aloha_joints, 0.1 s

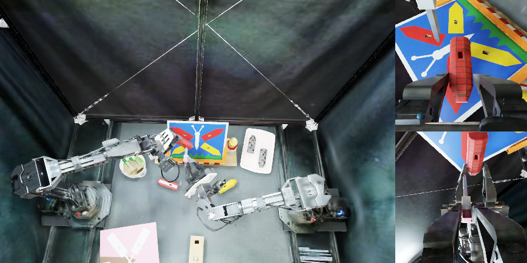R joints 10 16 9 -90 75 -113, 125 34 276, 91 40 -11, -35 58 -74, 12. L joints 27 -13 26 9 28 80, 224 81 233, 39 -61 -69, -35 59 -73, 32. Camera -217 18 1244, 43 -2 -90, 2 -100 3
[0.470, -0.222, 0.456, 0.153, 0.492, 1.390, 0.45, 0.168, 0.276, 0.151, -1.572, 1.312, -1.976, 0.17]

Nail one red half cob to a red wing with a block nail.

[0.519, -0.199, 0.431, 0.095, 0.465, 1.461, 0.00, 0.136, 0.292, 0.160, -1.582, 1.281, -1.967, 0.00]
